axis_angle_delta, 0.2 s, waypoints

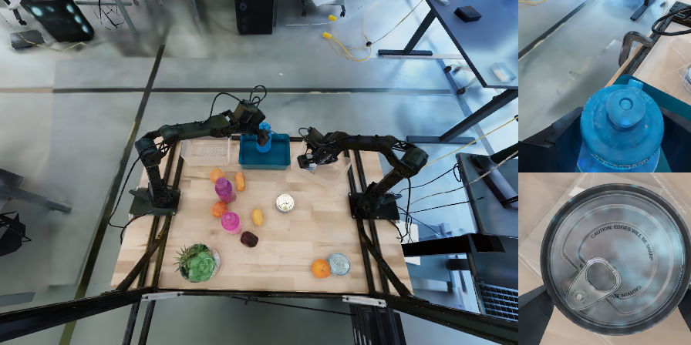R 197 -232 42, 8 14 -99, 27 -96 -12, 79. L 299 6 195, 44 -65 -62, -83 -56 -1, 46. Camera -256 21 933, 42 1 -91, 2 -100 0

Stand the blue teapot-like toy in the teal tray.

right position: 0.0 0.0 0.0; gripper: 3.9
left position: 0.4 -0.2 -2.3; rotation: -0.75 0.55 -0.36 0.5; gripper: 0.1
